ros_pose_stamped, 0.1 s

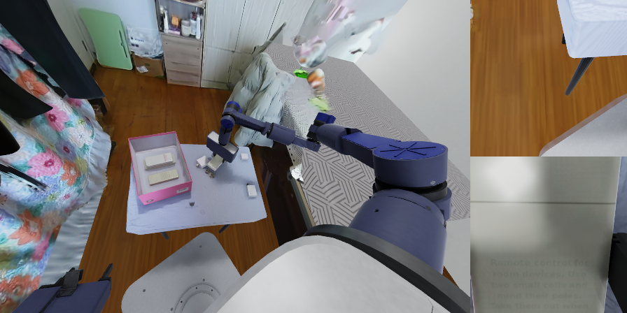R 511 -406 52, 4 -10 -99, -94 -34 0, 52. L 346 160 117, 54 -34 -77, -53 -85 1, 82. Base. Head -40 62. Camera 205 -47 746, 31 -51 -80, -59 -76 25
right_pose: {position: {x: 0.5113, y: -0.4064, z: 0.0518}, orientation: {x: 0.816, y: -0.576, z: 0.045, w: 0.032}}
right_gripper: {position: 0.0518}
left_pose: {position: {x: 0.3461, y: 0.1603, z: 0.1171}, orientation: {x: 0.905, y: -0.257, z: 0.325, w: 0.096}}
left_gripper: {position: 0.0820}
base: {forward: 0.0000, left: 0.0000, turn_left: 0.000}
head: {pan: -0.698, tilt: 1.081}

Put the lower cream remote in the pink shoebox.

right_pose: {position: {x: 0.5112, y: -0.4061, z: 0.0635}, orientation: {x: 0.805, y: -0.591, z: 0.044, w: 0.033}}
right_gripper: {position: 0.0413}
left_pose: {position: {x: 0.3462, y: 0.1601, z: 0.1171}, orientation: {x: 0.905, y: -0.257, z: 0.326, w: 0.096}}
